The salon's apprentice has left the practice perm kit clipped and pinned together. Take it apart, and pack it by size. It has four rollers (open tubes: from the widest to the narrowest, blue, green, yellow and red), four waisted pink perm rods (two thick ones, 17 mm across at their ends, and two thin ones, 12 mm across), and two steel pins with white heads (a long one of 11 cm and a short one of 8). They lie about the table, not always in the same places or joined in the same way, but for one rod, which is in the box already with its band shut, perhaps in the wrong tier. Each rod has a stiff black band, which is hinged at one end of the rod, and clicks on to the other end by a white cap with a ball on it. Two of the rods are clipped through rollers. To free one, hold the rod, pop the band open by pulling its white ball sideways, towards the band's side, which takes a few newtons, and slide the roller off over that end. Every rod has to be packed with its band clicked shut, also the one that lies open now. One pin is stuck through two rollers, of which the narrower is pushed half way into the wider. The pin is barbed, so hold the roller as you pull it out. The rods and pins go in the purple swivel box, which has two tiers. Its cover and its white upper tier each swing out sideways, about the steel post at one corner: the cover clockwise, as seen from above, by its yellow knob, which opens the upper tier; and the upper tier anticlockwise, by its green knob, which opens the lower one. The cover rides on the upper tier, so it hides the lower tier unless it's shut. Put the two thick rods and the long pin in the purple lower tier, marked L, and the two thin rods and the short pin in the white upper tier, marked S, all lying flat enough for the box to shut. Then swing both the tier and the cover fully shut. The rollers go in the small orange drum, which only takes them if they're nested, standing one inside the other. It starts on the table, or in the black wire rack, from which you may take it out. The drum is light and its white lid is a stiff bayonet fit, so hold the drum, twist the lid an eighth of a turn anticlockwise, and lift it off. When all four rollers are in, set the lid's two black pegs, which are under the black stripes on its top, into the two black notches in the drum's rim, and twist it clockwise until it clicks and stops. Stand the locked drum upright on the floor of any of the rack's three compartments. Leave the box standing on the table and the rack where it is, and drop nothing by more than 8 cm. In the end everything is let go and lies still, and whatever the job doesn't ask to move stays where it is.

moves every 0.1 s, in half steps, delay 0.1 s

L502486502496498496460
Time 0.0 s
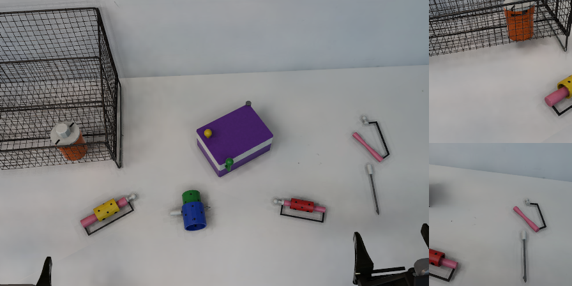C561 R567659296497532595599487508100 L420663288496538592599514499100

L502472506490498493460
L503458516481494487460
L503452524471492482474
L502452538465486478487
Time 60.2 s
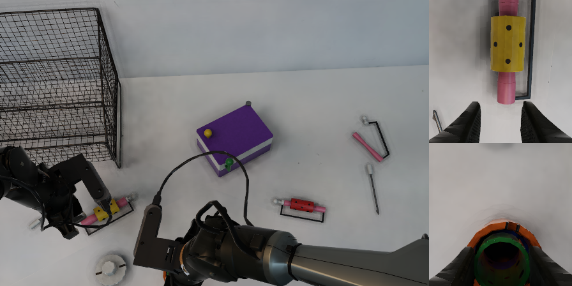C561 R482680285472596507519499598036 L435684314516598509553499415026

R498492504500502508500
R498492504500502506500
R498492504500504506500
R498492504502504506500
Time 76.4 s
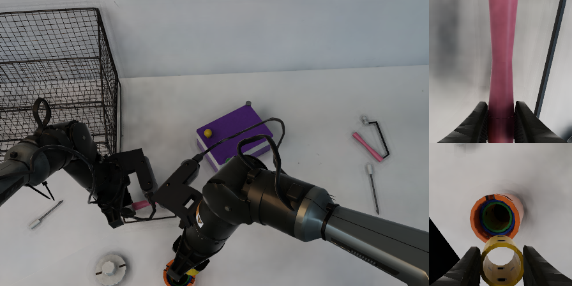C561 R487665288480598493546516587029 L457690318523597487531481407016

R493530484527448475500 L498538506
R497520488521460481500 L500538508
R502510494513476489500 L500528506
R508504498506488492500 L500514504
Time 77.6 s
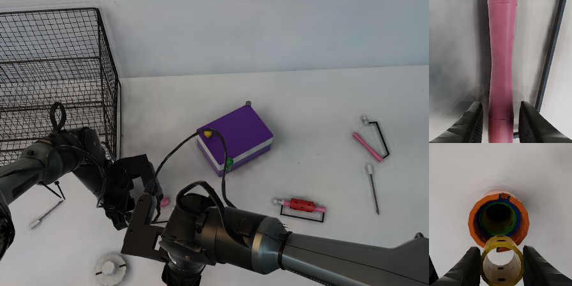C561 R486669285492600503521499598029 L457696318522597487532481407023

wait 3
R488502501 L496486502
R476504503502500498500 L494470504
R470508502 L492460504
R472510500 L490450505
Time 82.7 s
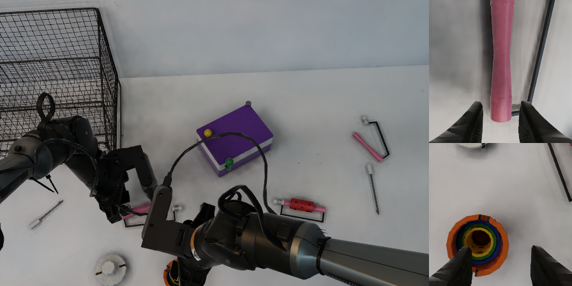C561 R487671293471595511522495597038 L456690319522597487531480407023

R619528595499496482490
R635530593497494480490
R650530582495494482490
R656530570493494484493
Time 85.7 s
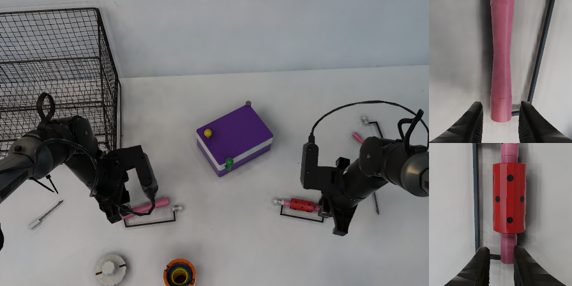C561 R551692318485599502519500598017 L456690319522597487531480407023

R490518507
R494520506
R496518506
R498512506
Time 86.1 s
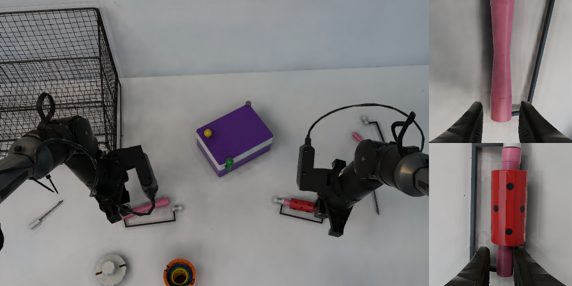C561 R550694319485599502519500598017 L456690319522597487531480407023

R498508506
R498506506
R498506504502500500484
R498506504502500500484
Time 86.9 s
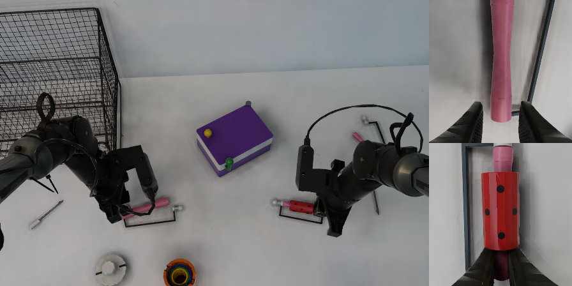C561 R550694319485599503519500598011 L456690319522597487531480407023

hold
hold
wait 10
R500478502 L512486499500490496508
R500454502 L522474499502480492508
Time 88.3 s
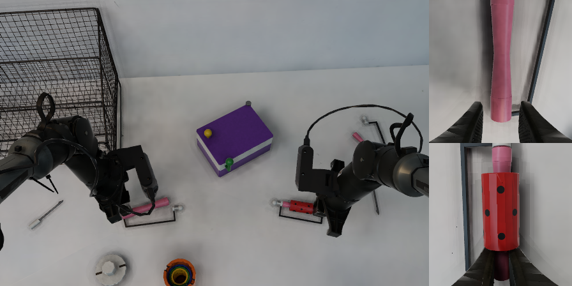C561 R550694319485599503518499598011 L456690319522597487532480407026

R490438497500502504491 L546446496501460480500
R482428495498500508491 L564424493500442470500
R455430486495498520491 L581402486494428460500
R431434478492498532491 L591386483491420451500
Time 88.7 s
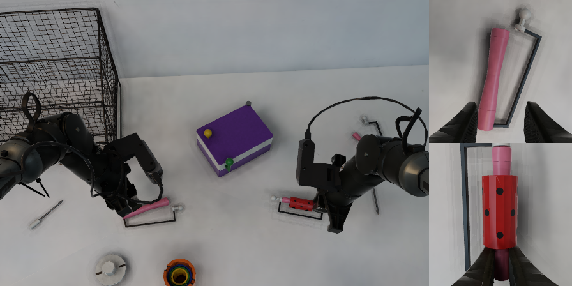C561 R547687319481598503519501598011 L464678319536593496553476419030

R395420470491494548491 L591374479485416445500
R372404467493490560491 L589368477481418441500
R363386469498488568491 L577372474477426441500
R367374471502486570491 L568376472475432441500
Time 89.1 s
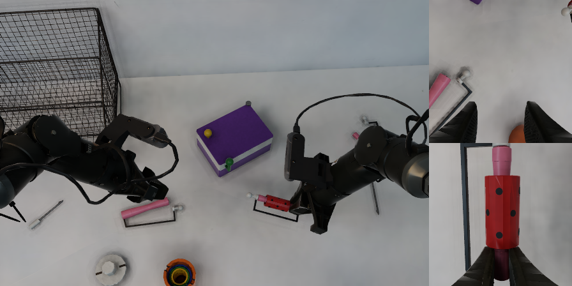C561 R530676314455589498516510598011 L478657315561578511572451451030

R389378478505486562491 L554394473475446447500
R407386481507486554491 L543408476476456453500
R433406484506488542491 L529432482482468463500
R453422487506490532491 L521450485485476473500
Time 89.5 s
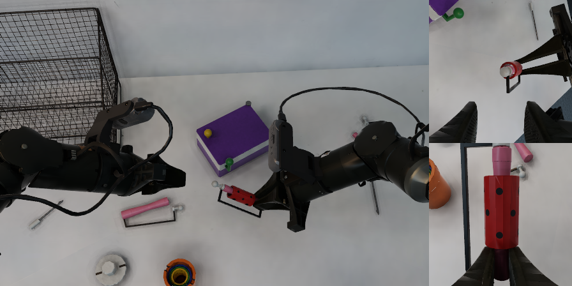C561 R515662312431572497508512599011 L486640311576562520565428478030

R472442491505492520491 L512474493491486483500
R484458491505494512491 L506490496496492492500
R490468491504494508491
R492470492504494506491
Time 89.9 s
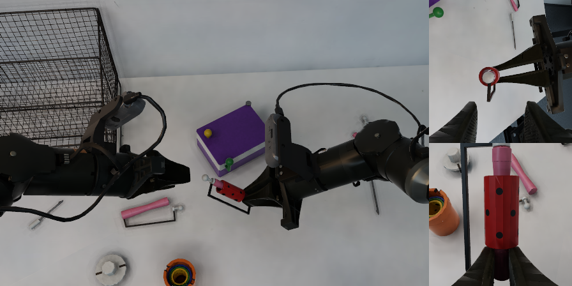C561 R512659312426568497507512599011 L487637310578558522562423484030

R494472492504494506491
R494472492504494506491
R496478494504496504491
R498486498
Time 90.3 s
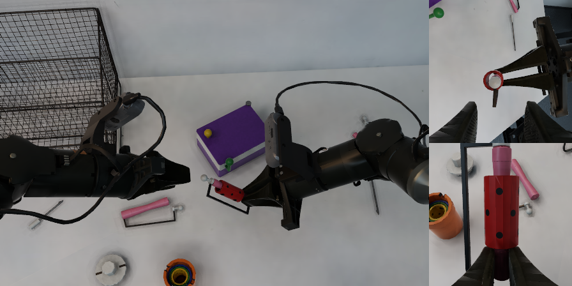C561 R511656311425566497505510599011 L487637310578558523562423484030

R498492500
R500498500
hold
hold
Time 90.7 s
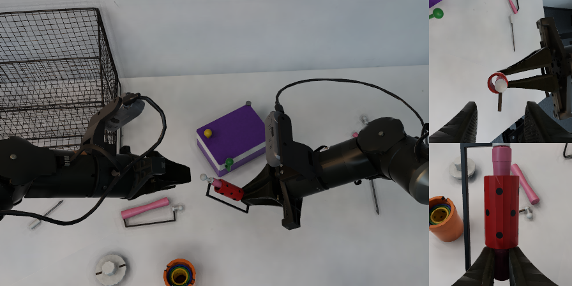C561 R511655311425566497504510599011 L487637310578558524562423485030

hold
L516510505502504500500
L531520512504506500500
L541530516504508500500
L545536520504506502500
L539532518
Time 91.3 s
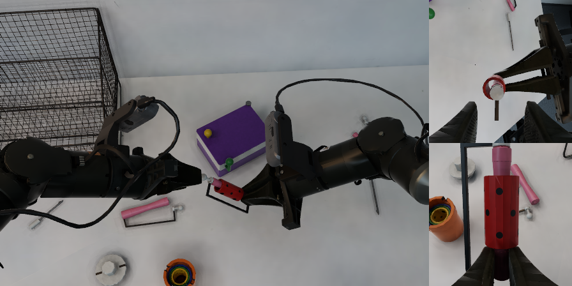C561 R511655311425566497504510599011 L492640311579557522561423481030

L533524516
L519512513
L509506511
L504502508502500500495
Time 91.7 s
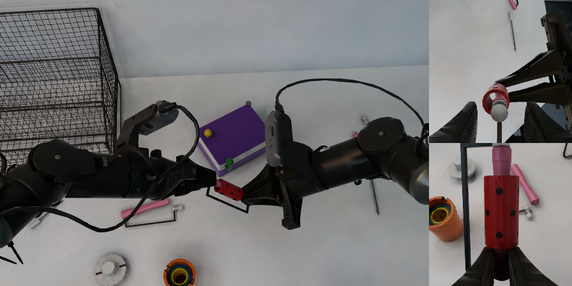C561 R511655311425566497504510599011 L496644312579558522561424480030

L504500508502502500495
L504500506500502500492
L504502506500502500492
L502502504500500500492
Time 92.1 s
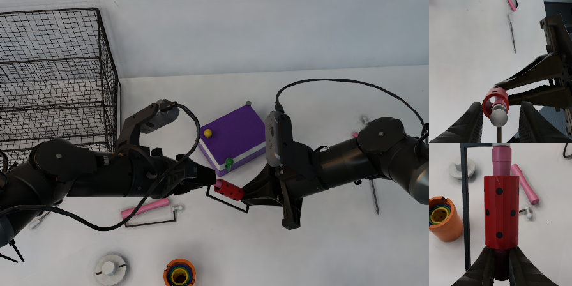C561 R511655311425566497504510599011 L497644313579557522561424479020

L500500502500500500492
L500500502500500500493
L500500500500500500495
L500498500500500500495
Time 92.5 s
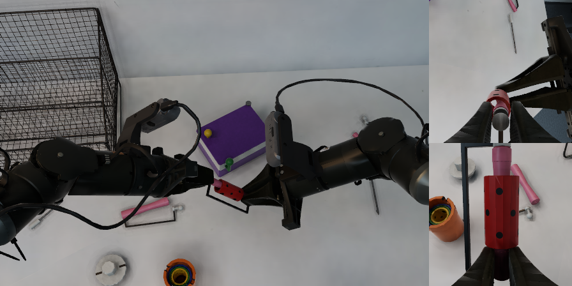C561 R511655311425566497504510599011 L497644314579558522561424479010

L500498500500500500495
L500498500500500500495
L500498502500500500506
hold
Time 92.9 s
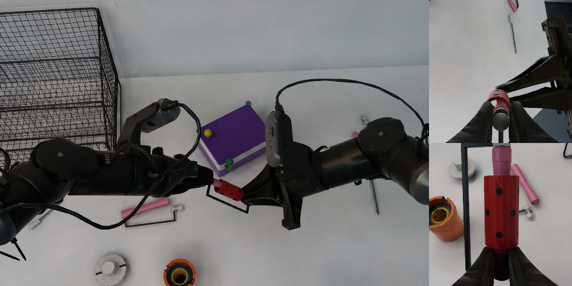C561 R511655311425566497504510599011 L497644314579558522561424479010

L496498494
L495500488
L491500475
L488500465
L487504451
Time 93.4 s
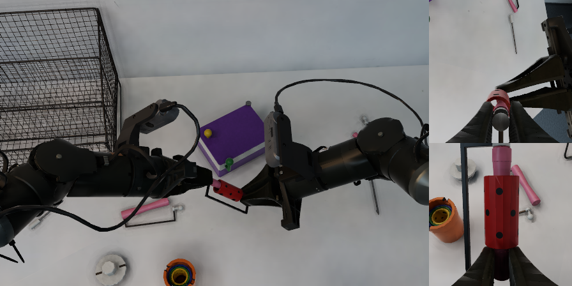C561 R510655310425566496503510599011 L496644312578557523562424480010

R504500504 L489506443
R506502508 L491510439
R506502508 L493512440
R506502508 L496512454
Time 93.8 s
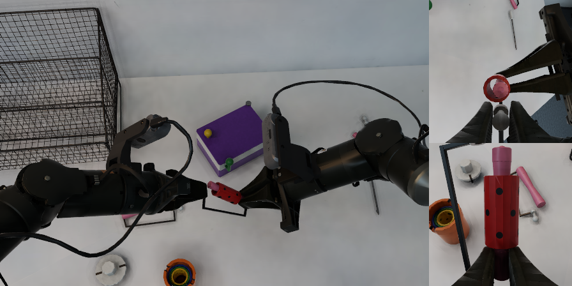C561 R510655309424565495503511599011 L494644306578557525562424480010

R504500506 L500510466496506500500
R502500504 L499510476496506500527
L499510478498504502527
L499506480498504502516
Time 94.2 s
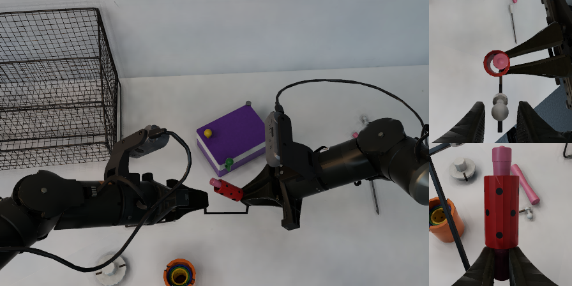C561 R512656311425566498506509599011 L494645304578557524562424480034

R494496492 L501504484
R494496492 L499504490
R494496492 L498504492
R496496494 L498504494
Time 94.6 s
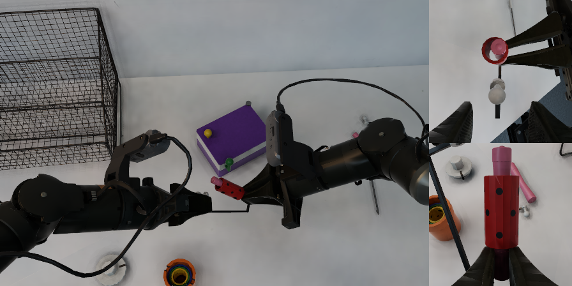C561 R512656311425566498506509599011 L494645302579557523562424479036

R496498496
R498498496
hold
hold
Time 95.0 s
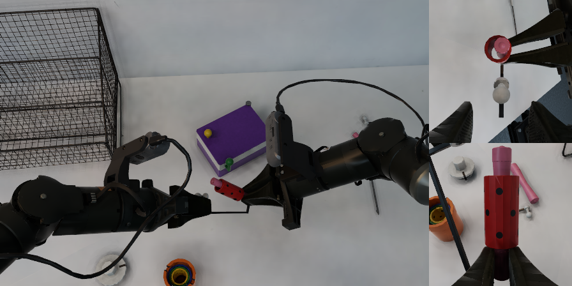C561 R511656310425566497505510599011 L494645302579558522562424480036

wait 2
L509504515498500498500
L518510531496498498500
L527516548496496498500
L533516558496494498500
L533516554498494498500
L532516546
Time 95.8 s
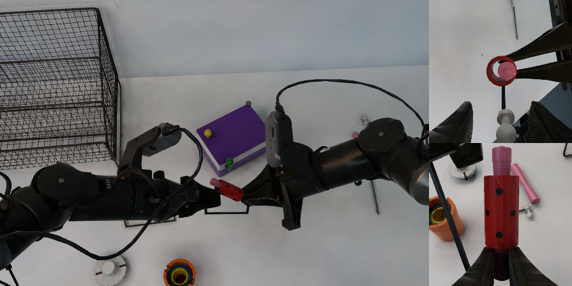C561 R511656310425566497505510599011 L499649307579558520561423483036

L528516536
L526516529
L517510525
L509504521
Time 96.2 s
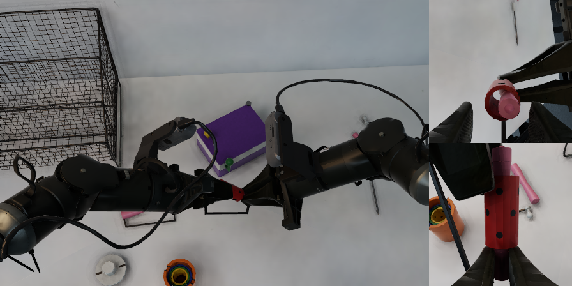C561 R511656310425566497505510599011 L503651310579558520561422484036

L503500518502496500495
L503500516502496500495
L501500516502496500490
L501502516502496500490
